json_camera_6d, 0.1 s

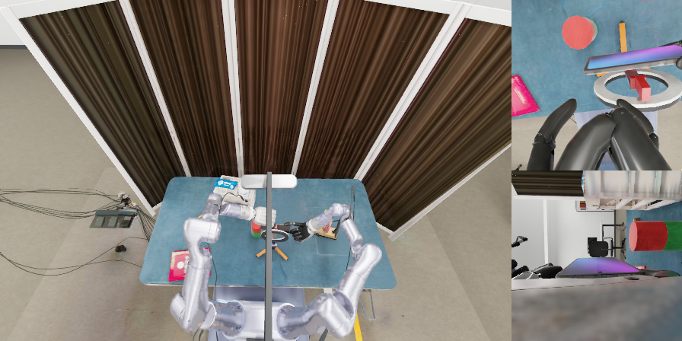R 155 299 1131, -94 -27 22, 1 62 78, 77, tips -19 85 130, -32 144 144, -31 74 86, -43 74 67, -58 71 57. L 45 250 1053, -7 61 79, 98 21 -7, 41, tips 22 92 123, 45 122 143, 34 77 77, 47 83 63, 62 81 51. Camera 1289, 0 -62 -79
{"right": {"position": [0.155, 0.299, 1.131], "rotation": [0.354, -0.736, 0.578, 0.007, 0.620, 0.785], "gripper": 0.077, "thumb": [-0.019, 0.085, 0.130], "index": [-0.032, 0.144, 0.144], "middle": [-0.031, 0.074, 0.086], "ring": [-0.043, 0.074, 0.067], "little": [-0.058, 0.071, 0.057]}, "left": {"position": [0.045, 0.250, 1.053], "rotation": [0.203, -0.765, 0.611, 0.976, 0.205, -0.068], "gripper": 0.041, "thumb": [0.022, 0.092, 0.123], "index": [0.045, 0.122, 0.143], "middle": [0.034, 0.077, 0.077], "ring": [0.047, 0.083, 0.063], "little": [0.062, 0.081, 0.051]}}

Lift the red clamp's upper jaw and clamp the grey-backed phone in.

{"right": {"position": [0.153, 0.297, 1.130], "rotation": [0.357, -0.734, 0.578, -0.001, 0.619, 0.786], "gripper": 0.031, "thumb": [-0.019, 0.084, 0.130], "index": [-0.032, 0.143, 0.144], "middle": [-0.031, 0.074, 0.086], "ring": [-0.043, 0.074, 0.067], "little": [-0.058, 0.071, 0.057]}, "left": {"position": [0.068, 0.251, 1.053], "rotation": [0.161, -0.719, 0.676, 0.986, 0.153, -0.072], "gripper": 0.038, "thumb": [0.022, 0.092, 0.123], "index": [0.045, 0.122, 0.143], "middle": [0.034, 0.077, 0.077], "ring": [0.047, 0.083, 0.063], "little": [0.062, 0.081, 0.051]}}
